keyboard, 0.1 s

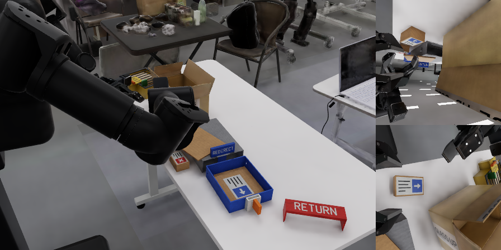R -92 694 1007, -9 77 63, 99 0 14, 72. L -181 655 1106, 86 13 -50, 13 -99 -4, 38. Camera 761, 0 56 83, 100 0 0

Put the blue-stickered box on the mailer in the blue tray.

R> f1 x1 L> a1 r2 w2 k1 e1 l2 x1
